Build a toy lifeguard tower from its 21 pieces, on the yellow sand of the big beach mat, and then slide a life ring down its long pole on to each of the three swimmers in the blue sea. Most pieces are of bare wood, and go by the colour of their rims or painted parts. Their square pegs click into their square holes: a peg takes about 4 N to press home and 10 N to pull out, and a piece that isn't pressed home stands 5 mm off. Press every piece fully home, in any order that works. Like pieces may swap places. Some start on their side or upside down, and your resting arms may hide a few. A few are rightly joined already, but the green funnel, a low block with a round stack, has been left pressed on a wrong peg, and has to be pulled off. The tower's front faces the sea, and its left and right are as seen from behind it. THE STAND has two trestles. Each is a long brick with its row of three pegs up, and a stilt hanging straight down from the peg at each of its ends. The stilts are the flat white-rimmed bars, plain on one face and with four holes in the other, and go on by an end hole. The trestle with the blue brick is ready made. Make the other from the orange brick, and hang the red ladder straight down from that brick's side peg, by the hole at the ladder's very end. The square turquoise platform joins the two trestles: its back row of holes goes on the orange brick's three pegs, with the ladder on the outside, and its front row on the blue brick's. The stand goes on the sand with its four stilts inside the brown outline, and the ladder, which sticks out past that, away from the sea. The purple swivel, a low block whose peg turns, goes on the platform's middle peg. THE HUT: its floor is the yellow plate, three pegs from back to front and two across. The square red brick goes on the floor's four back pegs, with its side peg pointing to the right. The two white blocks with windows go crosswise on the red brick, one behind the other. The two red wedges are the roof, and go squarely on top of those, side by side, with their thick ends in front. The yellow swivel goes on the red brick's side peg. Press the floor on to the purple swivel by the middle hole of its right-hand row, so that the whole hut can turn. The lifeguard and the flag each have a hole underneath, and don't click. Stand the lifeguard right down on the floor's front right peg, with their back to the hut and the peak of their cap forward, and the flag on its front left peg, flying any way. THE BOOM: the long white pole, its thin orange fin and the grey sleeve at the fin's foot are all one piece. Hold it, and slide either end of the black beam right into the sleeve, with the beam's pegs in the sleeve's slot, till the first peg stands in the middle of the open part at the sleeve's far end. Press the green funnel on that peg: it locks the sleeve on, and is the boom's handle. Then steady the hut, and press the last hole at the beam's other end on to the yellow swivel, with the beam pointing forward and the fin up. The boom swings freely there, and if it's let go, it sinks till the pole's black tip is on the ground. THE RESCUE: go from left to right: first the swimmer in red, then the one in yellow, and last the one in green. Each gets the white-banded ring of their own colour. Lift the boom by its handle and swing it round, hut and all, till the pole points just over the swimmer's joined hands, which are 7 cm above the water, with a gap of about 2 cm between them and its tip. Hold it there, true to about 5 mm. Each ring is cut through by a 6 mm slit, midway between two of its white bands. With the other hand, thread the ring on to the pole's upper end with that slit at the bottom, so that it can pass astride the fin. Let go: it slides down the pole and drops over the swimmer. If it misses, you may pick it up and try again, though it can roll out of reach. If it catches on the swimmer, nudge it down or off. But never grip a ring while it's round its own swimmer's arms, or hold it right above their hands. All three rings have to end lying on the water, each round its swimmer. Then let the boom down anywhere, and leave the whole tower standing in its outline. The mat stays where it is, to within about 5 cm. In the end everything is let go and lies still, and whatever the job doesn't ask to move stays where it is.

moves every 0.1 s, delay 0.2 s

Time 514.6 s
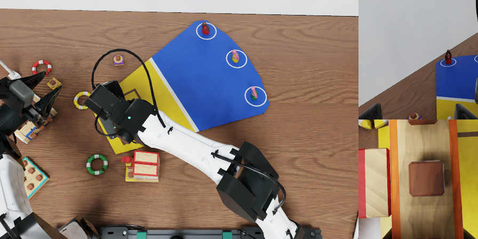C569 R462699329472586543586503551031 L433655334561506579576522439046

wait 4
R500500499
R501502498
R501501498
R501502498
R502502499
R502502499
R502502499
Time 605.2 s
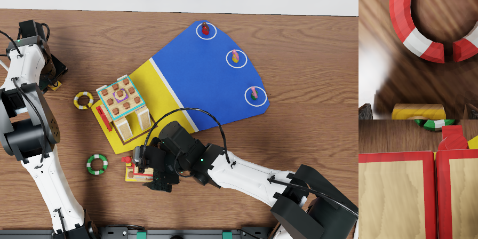C569 R480711295429570499501502600091 L401724368480597514562502579058

R497496504
R498496504
R498495503
R498495503
R497495504
R497495504
R497495503
R497495503
R498495504
R497495503
R497495503
R498495503
R497495503
R497495503
R497495503
R497495503
R497495503
R498496503501500501460 L500499500500500500460
R499497502501500500460 L500499500500500500460
R500498502500500500460 L500499500500500500462
R500498501500500500460 L500499500500500500470
R500498501500500500460 L500499500500500500470
R500498501500500500460 L500499500500500500470
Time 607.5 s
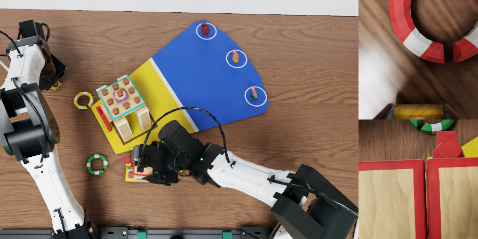C569 R480711296428570500501502600063 L401724368480597514562502579030

R500498501
hold
R499498501
hold
hold
hold
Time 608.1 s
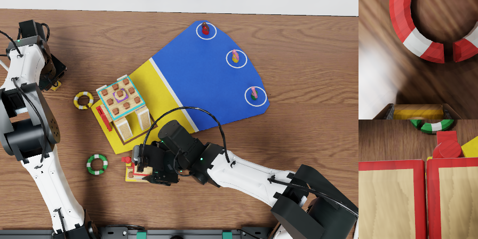C569 R480711296429570500501502600063 L401724368480597514562502579030

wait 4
R499487501501500502490 L499491502501500500490
R498475501503500504490 L499483504502500500490
R502464504504500503490 L499468504
R505454508506500503490 L500457503503501500490
R519454516513497498490 L505441497504503498490
R535461523520494493490 L510425492505504496490
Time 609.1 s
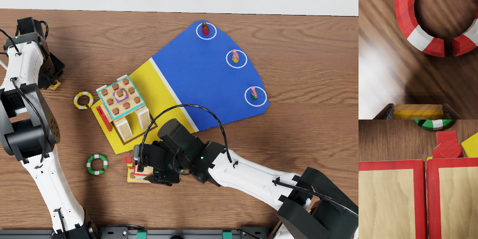C569 R481708295431573499502503600063 L401721367480597511562503579030

R558474524525488484490 L517408484508506494490
R571482524529482478490 L522397481512508493490
R578484518528476475490 L527397473512509491490
R580483513527471473490 L531403468511510490490
R580481503522467473490 L542420471511511488490
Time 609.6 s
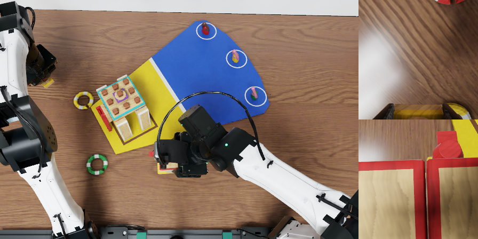C569 R503699299451587504491490599063 L406697356489599507565502576030

R581481496517465472490 L553434475511513487490
R570485492511466475490 L570458487510514482490
R559489491506468478490 L583476496509516479490
R537494495504476485490 L597490499506517475490
R522496498503483490490 L603498497503517472490
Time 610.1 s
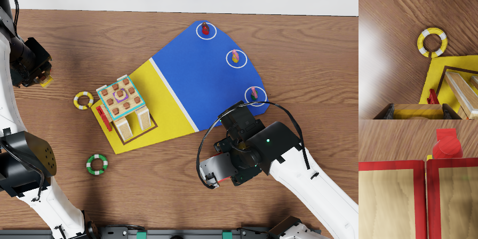C569 R536693295484599504451489587063 L422672344505599514572487568030

R511497500503490495490 L603496492502515470490
R508497500502495497490 L603492485501514470490
R506497500502497498490 L602487476499514469490
R505497500 L600484469498514469490
R505498500 L597482461495513468490
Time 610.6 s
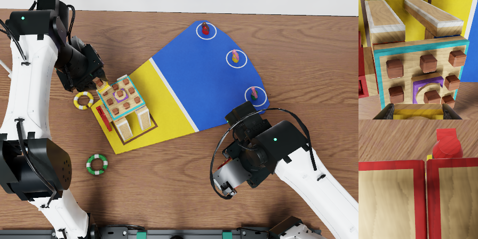C569 R542692294494600503436494577063 L459675341538592506579465551030

R505498499 L594481454493513468490
R505498499 L589478446490514468490
R505498499 L585475439487514468490
R504498499 L578481442483514469490
R505498499 L572488446480513471490
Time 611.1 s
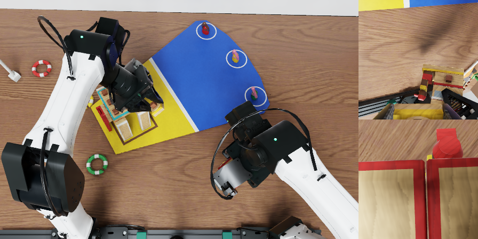C569 R542692294494600503435494576063 L494674324564575485573445541030

R504499499 L566500470482511473490
R504499499 L561511492484510475490
R503499499 L556534510483508479490
R503499499 L552547520485507481490
R503499499 L547542513488507482490
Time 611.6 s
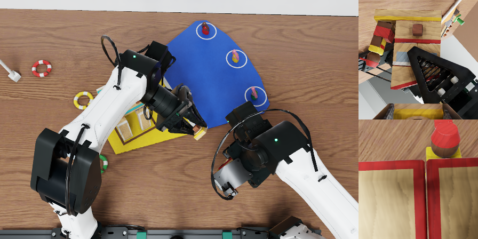C569 R543692294494600503435494576063 L520677312577549460563434541030

R503499499 L541534503490507484490
R503499499 L536511490495507485490
R503500499 L532493482499508487490
R502500500 L524483482500506489490
R502501499 L518484486500505491490
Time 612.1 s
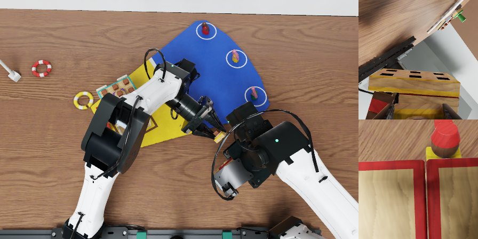C569 R543691294495600504435493576063 L535698315578534447560434546030

R502501499 L511487491499503493490
R502501499 L508488494499502494490
R502501499 L507489495499501494490
R502501500 L507490495499501494490
R501501500 L507490494498501494490
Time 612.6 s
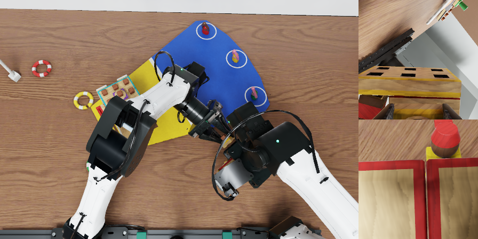C569 R543691294495600504435493576063 L539697312577532444559431542030

R501501499 L506490494498501495490
L506490494498501495490
L506490494498501495490
L506490494498501495490
L506490494498501495490
L506490494498501495490
L506490494498501495490
L506492495499501495490
L504494496499501497490
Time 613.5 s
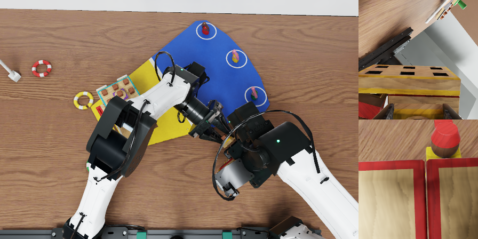C569 R543691294495600504435493576063 L539696311577530444558431543030

L501496498
L500497499
L500497500
L500497500
L500498500
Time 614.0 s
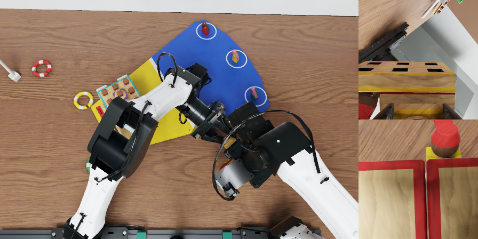C569 R543691294495600504435493576063 L540695310577528443557430543030

L501498500
L501497500
L500498500
L500498500
L500498500
L500498500
L501498500
L500498500
L502499498
L503500496
L502500495
L500500494
L499498496
L499497497
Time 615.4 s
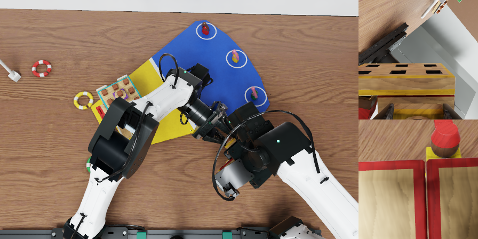C569 R543691294495600504435494576063 L541695310577527443556429542030

L499497497
L499497497
L499497497
L499497497
L499497497
L499497497
L499496498
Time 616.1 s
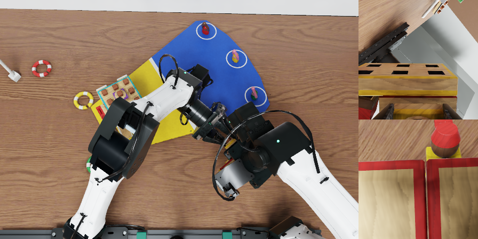C569 R543691294495600504435494576063 L541696310577527443557430543030

L500494499
L500494500
L500494500
L500494500
L500494500
L500494500
L500494500
L500496500
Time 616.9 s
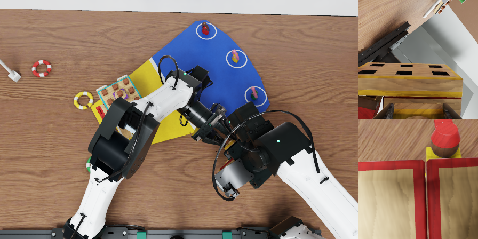C569 R543691294495600504435494576063 L541696309577527442557431544030

hold
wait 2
L502500497501501500490
L504501495501502499490
L506501494
L506502494501502500490
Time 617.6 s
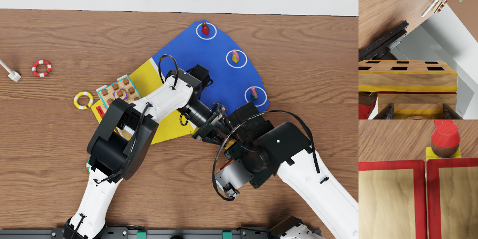C569 R543691294495600504435494576063 L541695309577527442557430543030

L502502495
L499501497
L498500498
L498499499499500500490
L500499500
